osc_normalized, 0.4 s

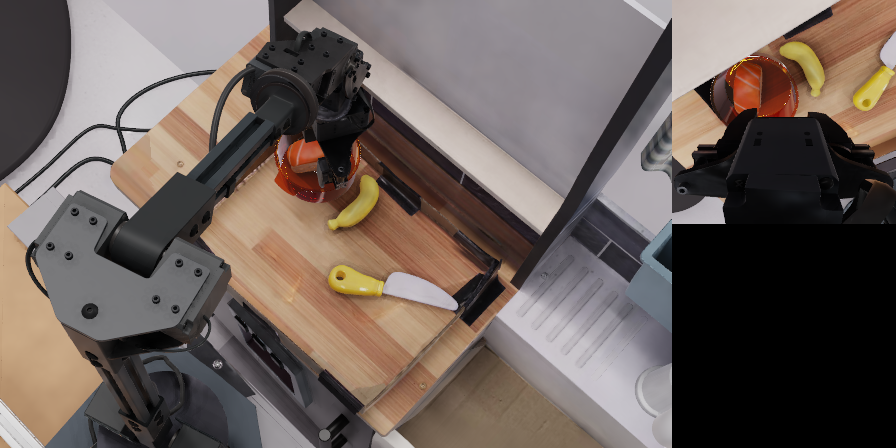R 273 93 93, -5 -1 -100, -45 -89 3, 41. Camera 32 -173 869, 24 25 -94, 72 -69 0

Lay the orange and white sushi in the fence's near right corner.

[0.068, 0.089, -0.084, 0.016, -0.049, -0.098, -0.41]
